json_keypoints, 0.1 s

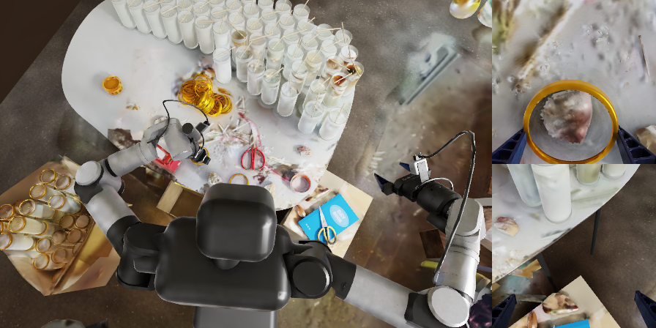R 331 -527 191, 71 37 -60, 45 -89 -2, 103. L 387 168 47, 21 -11 -97, -46 -89 0, 77. Camera -7 -45 1110, 33 2 -94, 7 -100 1
{"right": {"points": [245.7, -571.6, 262.7, 303.0, -472.0, 192.0, 358.8, -582.0, 189.8]}, "left": {"points": [361.8, 181.3, 163.4, 365.0, 125.1, 46.9, 410.0, 210.9, 47.0]}}

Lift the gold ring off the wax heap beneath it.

{"left": {"points": [392.6, 197.4, 174.1, 399.6, 147.6, 57.5, 437.8, 221.5, 57.9]}}
